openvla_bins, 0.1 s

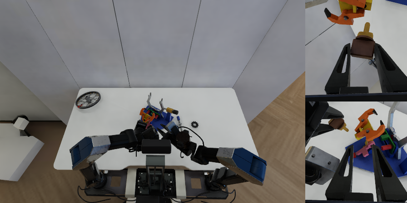R 42 136 827, -65 -43 62, 74 -56 38, 27. L -77 126 881, -7 -37 93, -36 88 32, 34. Camera 951, -1 -57 -82

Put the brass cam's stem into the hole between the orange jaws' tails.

134 127 129 128 128 128 71 128 128 128 128 128 128 0
